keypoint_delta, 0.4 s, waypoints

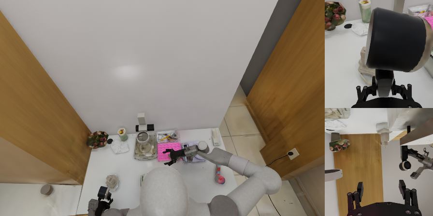R -10 1034 403, -93 36 -11, 12 0 -99, 70. L -379 1115 191, 14 45 88, 99 0 -16, 26. Camera 1271, -2 78 62, 100 3 0

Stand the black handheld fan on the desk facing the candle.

R500500500499500504501500496 L409564527372501506417501475
